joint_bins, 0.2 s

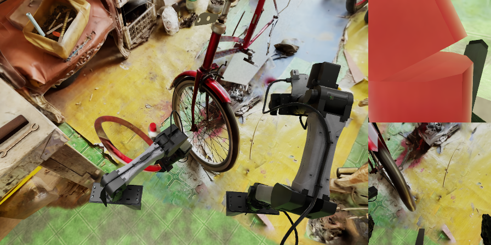R joints -13 77 100 -84 -6 -13, 278 -323 798, 49 1 -87, 3 -100 1, 94. L joints -42 191 115 -64 -19 -11, 195 177 179, -32 73 -60, -72 -60 -34, 32. Camera -126 -2 1424, 45 2 -89, 6 -100 1

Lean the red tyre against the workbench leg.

128 128 128 128 128 128 255 126 130 130 135 128 129 0
